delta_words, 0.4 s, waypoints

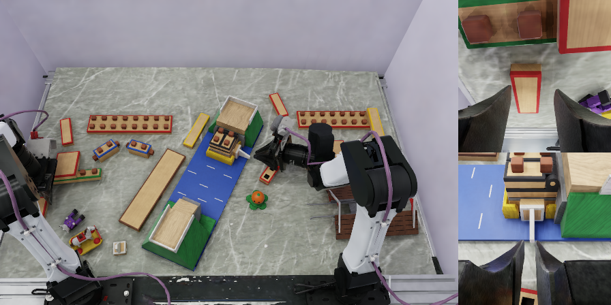R 109 915 560, -89 25 39, 41 1 91, 12. L -474 944 426, 3 100 -3, 100 -3 4, 46. Camera 974, 3 85 52, 100 -3 0

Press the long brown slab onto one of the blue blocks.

R down 1 tipaway 0 close 1 L right 60 up 30 away 20 tipaway 6 cw 5 tipleft 3 open 41
